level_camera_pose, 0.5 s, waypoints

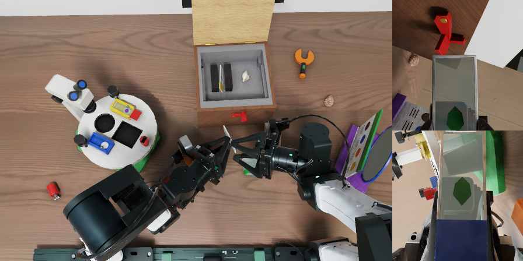R 81 778 236, -93 25 27, 16 94 -31, 58. L 57 791 259, 64 16 75, -16 -93 34, 25. Camera 914, -2 94 35, 100 2 0
R520695309407525527516594469058 L514698315564516575484407534025

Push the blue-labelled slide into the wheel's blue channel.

R520695310408526529516593466058 L514698315564516575484407533000
